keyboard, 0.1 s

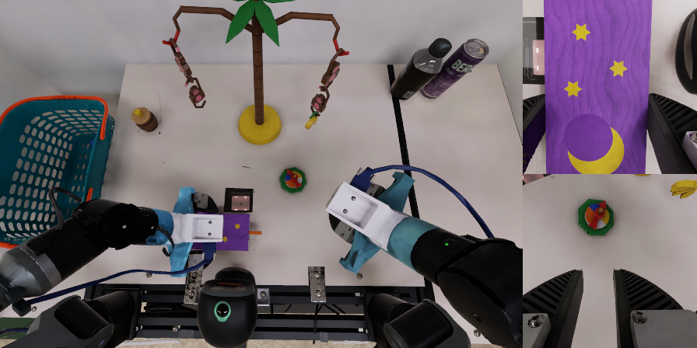R 148 443 72, -24 87 44, 51 -27 82, 26. L -118 546 23, 37 93 -1, -3 0 -100, 78. Camera 583, -1 96 28, 100 1 0

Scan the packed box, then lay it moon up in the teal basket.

L> d9 r2 w16 x4
